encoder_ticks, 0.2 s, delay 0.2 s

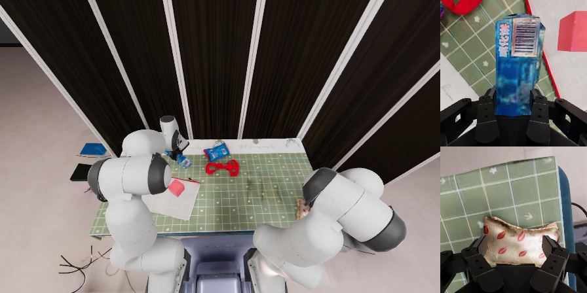R joints -38 3 -12 -152 0 155 5, 272 -573 85, -1 -1 -100, -99 16 1, 75. L joints -2 14 3 -123 -1 137 80, 566 261 149, 0 0 -100, -83 56 0, 39. Camera -94 2 1080, 63 -1 -78, 0 -100 2
1620,2078,1914,314,2044,3811,2105,75,2023,2203,2087,645,2038,3608,2962,39

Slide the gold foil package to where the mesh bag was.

1594,2189,1940,311,2142,3924,2058,75,2023,2203,2088,645,2038,3608,2962,39
